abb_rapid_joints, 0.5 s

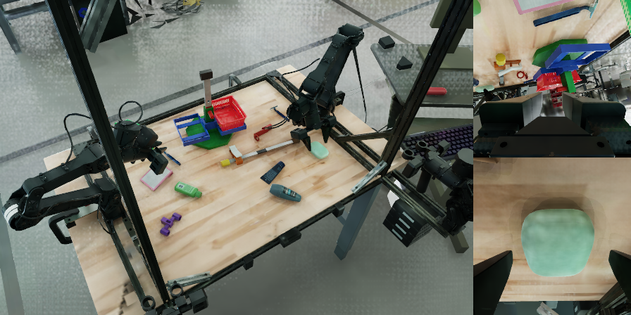R joints 18 65 23 -39 -29 110, -130 -324 33, -50 0 -86, 0 -100 0, 77. L joints 12 27 20 -24 -7 11, 67 230 154, 29 -82 -49, 95 20 22, 23. Camera -791 462 1036, 57 -36 -74, -53 -85 0
T_ROB_R: MoveAbsJ [17.6,64.5,23.1,-39.2,-28.9,109.7], vmax, fine, tool0;
T_ROB_R: g_MoveTo 77.5;
T_ROB_L: MoveAbsJ [11.6,26.8,19.9,-24.1,-6.9,10.8], vmax, fine, tool0;
T_ROB_L: g_MoveTo 23.2;

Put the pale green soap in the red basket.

T_ROB_R: MoveAbsJ [21.4,68.9,20.5,-29.6,-28.1,113.7], vmax, fine, tool0;
T_ROB_R: g_MoveTo 24.0;
T_ROB_L: g_MoveTo 22.9;
